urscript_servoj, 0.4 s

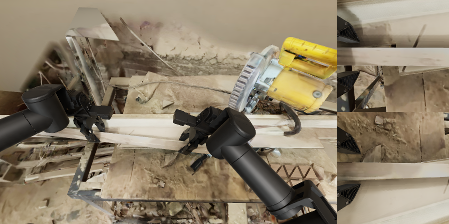R joints -67 -4 67 -77 7 45 79, 469 156 110, -12 41 -91, 94 33 2, 55. L joints 73 82 67 -113 5 33 -75, 341 507 111, 5 -8 -100, -94 -33 -2, 55. Camera 131 48 749, 57 29 -77, 45 -89 0
servoj([-1.1733, -0.0684, 1.1695, -1.3353, 0.1231, 0.7799, 1.3856]) # right
rq_move(124) # right
servoj([1.2701, 1.4280, 1.1747, -1.9685, 0.0810, 0.5743, -1.3161]) # left
rq_move(126) # left

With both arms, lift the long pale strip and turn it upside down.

servoj([-1.2063, -0.0807, 1.2147, -1.3378, 0.0417, 0.7859, 1.3398]) # right
rq_move(209) # right
servoj([1.2702, 1.4303, 1.1738, -1.9647, 0.0859, 0.5725, -1.3126]) # left
rq_move(208) # left
